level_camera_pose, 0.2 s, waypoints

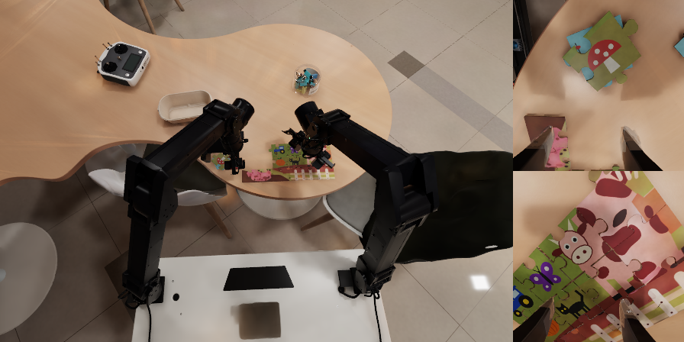R 152 766 375, -3 99 14, 72 12 -69, 54. L -72 759 366, 4 100 2, -5 -2 100, 56. Camera 805, -1 92 39, 100 1 0
R538692344497599514572512431054 L482690342504600502495498600056

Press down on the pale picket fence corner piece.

R547692339495596526597510478054 L476692343499600500520500598057
